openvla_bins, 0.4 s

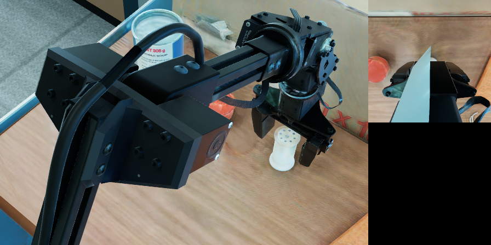R 116 18 692, 2 59 81, 76 51 -39, 49. Camera 596, 0 -61 -79

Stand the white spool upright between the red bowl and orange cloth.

125 113 105 127 127 129 253
